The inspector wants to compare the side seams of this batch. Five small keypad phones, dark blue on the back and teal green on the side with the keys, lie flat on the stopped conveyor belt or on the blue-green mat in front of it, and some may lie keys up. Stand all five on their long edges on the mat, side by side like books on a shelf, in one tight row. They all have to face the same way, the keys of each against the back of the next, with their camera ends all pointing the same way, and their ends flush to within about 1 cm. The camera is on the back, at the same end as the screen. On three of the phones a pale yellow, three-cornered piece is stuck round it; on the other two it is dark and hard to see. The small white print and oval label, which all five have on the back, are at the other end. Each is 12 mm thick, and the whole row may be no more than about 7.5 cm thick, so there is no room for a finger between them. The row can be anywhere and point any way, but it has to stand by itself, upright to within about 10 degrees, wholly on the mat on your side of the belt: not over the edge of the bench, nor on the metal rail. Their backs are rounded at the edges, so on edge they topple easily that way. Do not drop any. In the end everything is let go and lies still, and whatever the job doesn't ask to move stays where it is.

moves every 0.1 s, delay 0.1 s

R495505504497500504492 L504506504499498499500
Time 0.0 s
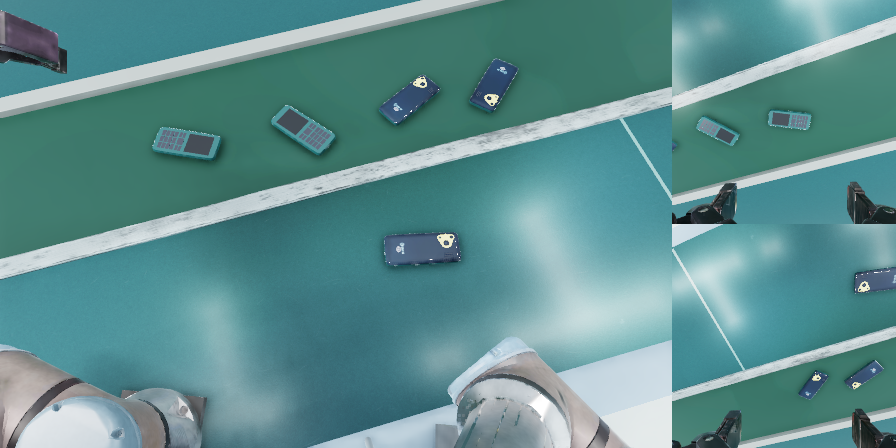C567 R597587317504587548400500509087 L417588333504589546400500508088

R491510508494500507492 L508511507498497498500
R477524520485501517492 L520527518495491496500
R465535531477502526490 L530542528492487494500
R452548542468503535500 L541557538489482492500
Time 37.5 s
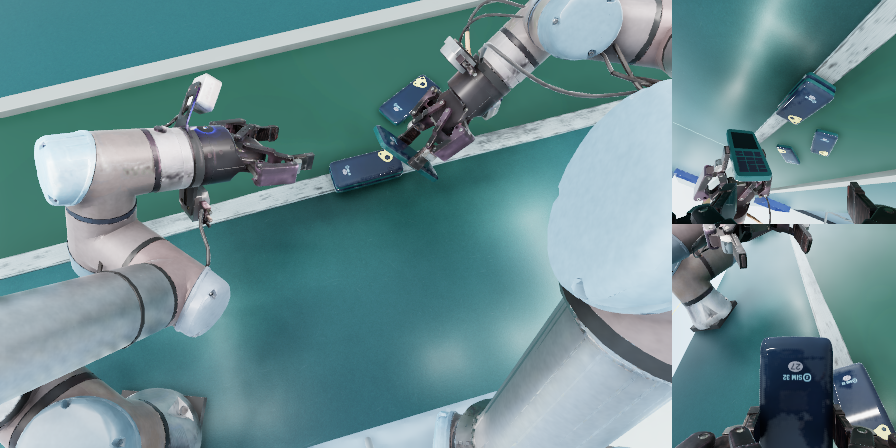C567 R525659345435565461481536591058 L482641340572555542437527573088

R493538487534489459490 L439514490492521549500
R493542487537487454490 L431514488490525554500
R494539488535487455490 L426514486487529556500
R494535489532487457490 L422514485484532558500
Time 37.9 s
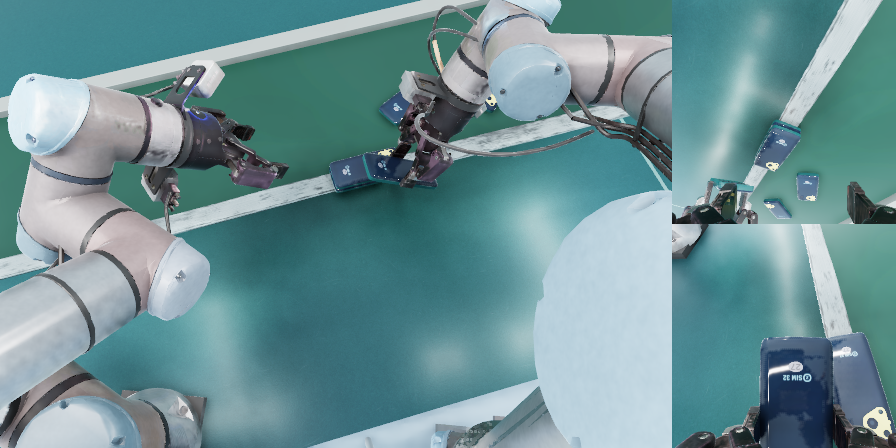C567 R523668341463589476481518596058 L471644339553579531441508580088

R496526492525490466490 L426512485482531553500
R496519494519492474490 L432509485481530548500
R498512496513495483490 L447505488484524536500
R498507497508497490490 L461504491487518526500
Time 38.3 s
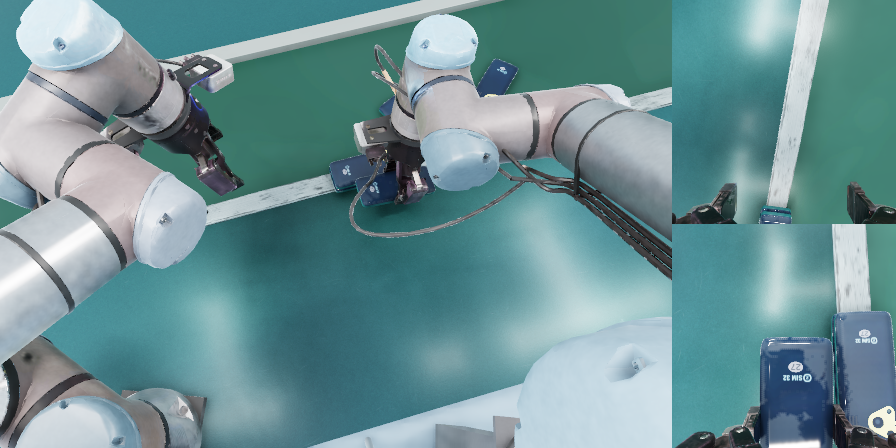C567 R522676339494600495475504597058 L454648336518598511461497592088

R499503498504499495490 L475502495491512516500
R499502499502499498490 L486501497495507510500
L493500499497504505500
L497500499498502503500
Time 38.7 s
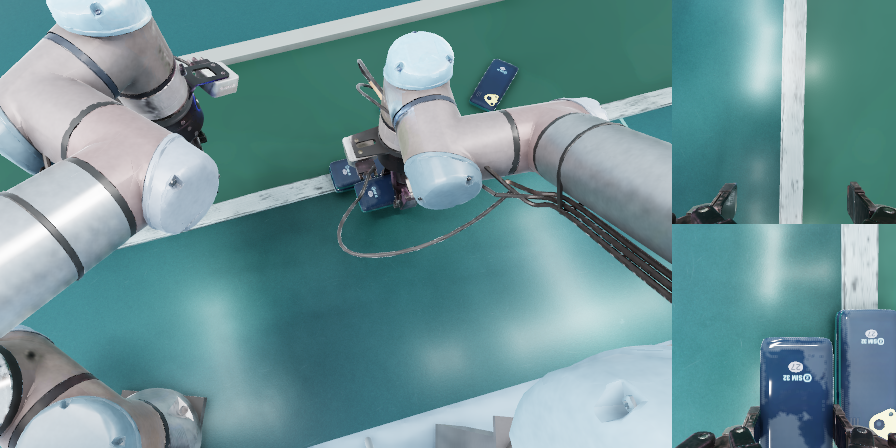C567 R521677339500600500473500596058 L446649334501600501473500596088

hold
hold
hold
hold
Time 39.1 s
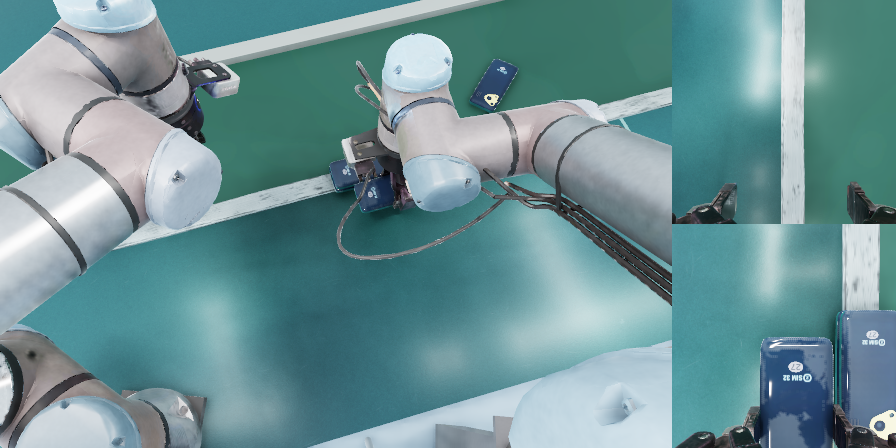C567 R521677339500600500473500596058 L445649334500600500474500596088

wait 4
R497500505
R493500510
R484502522
R476505533
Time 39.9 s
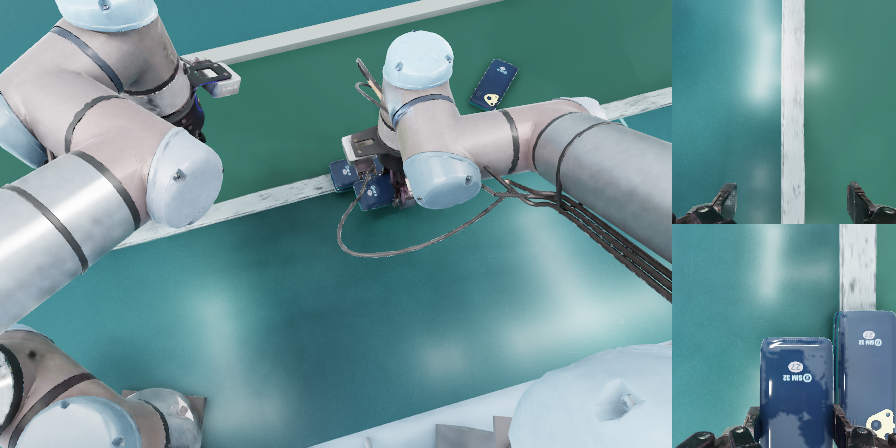C567 R521677340500600500473500596058 L446649334500600499474500596088

R470507541
R466508546
R471510539
R476513531
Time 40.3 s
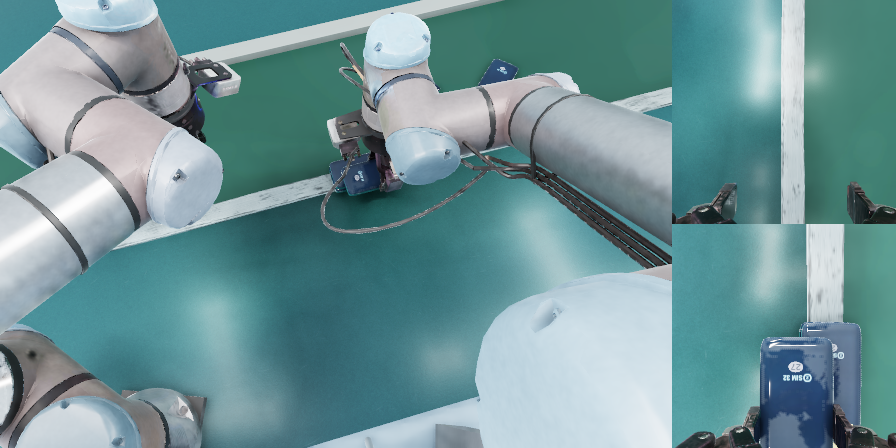C567 R514678350500600500473500596058 L446649334500600500474500596088

R484514520
R490515512
R494512506
R497509503
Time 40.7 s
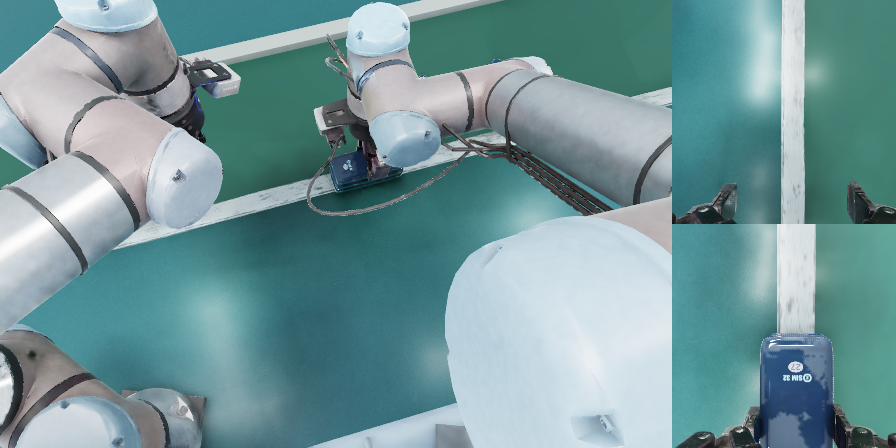C567 R510680355500600500473500596058 L446649334500600500474500596088

R498506501
R499504500
R499502500500501499519
R500501500500501499519
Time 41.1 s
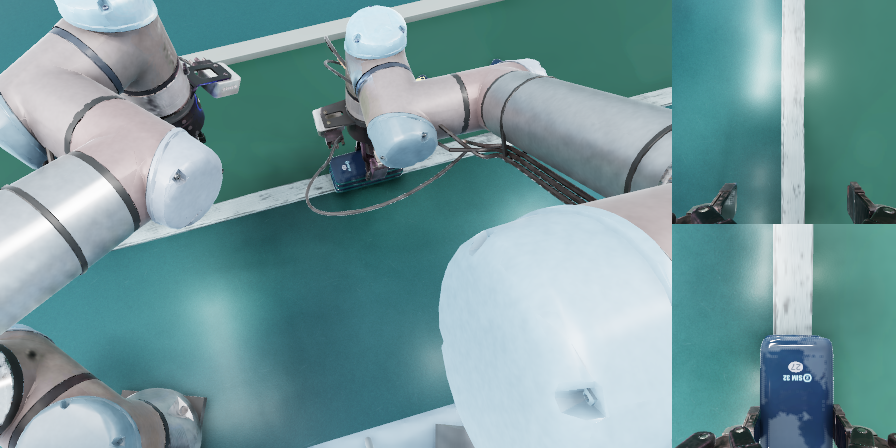C567 R510682355500600500473500596058 L446649334500600500474500596088

R500500500500501500519
R500499500500500500519
R500492500500500500512
R500484500
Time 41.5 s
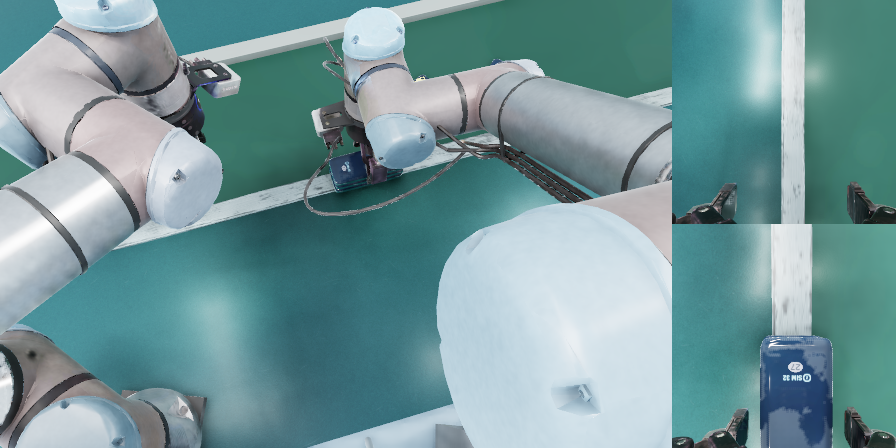C567 R510682355500600500474500597077 L446649334500600500474500596088

R503465505500498500500
R506446511500497500500
R519449534500490500508
R531456555500484500508
